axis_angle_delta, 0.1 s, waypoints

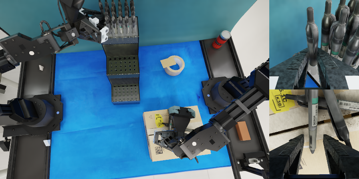R -176 -125 140, 12 -1 -99, -25 -97 -2, 26. L 256 84 365, 69 -64 -34, -69 -73 -2, 8. Camera -146 18 779, 29 -3 -96, -11 -99 0

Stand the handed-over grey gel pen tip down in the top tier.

right position: 0.2 0.0 0.0; rotation: 0.30 -0.31 -0.90 0.2; gripper: 2.8
left position: -0.1 0.0 -0.1; rotation: 0.33 -0.40 -0.85 0.9; gripper: 2.1
